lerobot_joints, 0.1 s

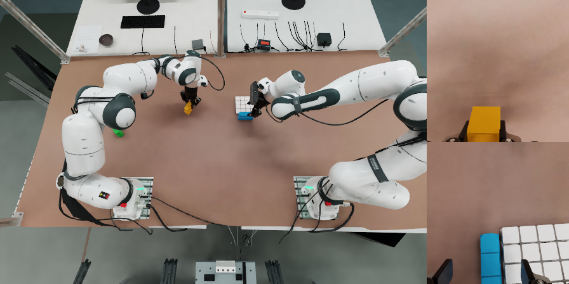R joints -26 29 57 -135 -8 167 -54, 462 -160 117, 5 45 -89, 100 -9 1, 75. L joints -19 45 -15 -86 12 110 -10, 525 203 58, -27 17 -95, -48 -88 -2, 32. Camera -46 36 1054, 31 2 -95, -1 -100 -2
{"right_j1.pos": -25.8, "right_j2.pos": 29.1, "right_j3.pos": 56.8, "right_j4.pos": -134.7, "right_j5.pos": -8.1, "right_j6.pos": 166.6, "right_j7.pos": -53.6, "right_grip.pos": 84, "left_j1.pos": -18.8, "left_j2.pos": 44.7, "left_j3.pos": -15.4, "left_j4.pos": -86.2, "left_j5.pos": 11.5, "left_j6.pos": 109.9, "left_j7.pos": -9.9, "left_grip.pos": 36}

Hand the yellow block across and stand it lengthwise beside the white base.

{"right_j1.pos": -17.2, "right_j2.pos": 22.9, "right_j3.pos": 53.8, "right_j4.pos": -134.6, "right_j5.pos": -5.6, "right_j6.pos": 167.2, "right_j7.pos": -40.7, "right_grip.pos": 84, "left_j1.pos": -16.9, "left_j2.pos": 41.1, "left_j3.pos": -16.2, "left_j4.pos": -88.9, "left_j5.pos": 7.1, "left_j6.pos": 108.0, "left_j7.pos": -14.6, "left_grip.pos": 0}
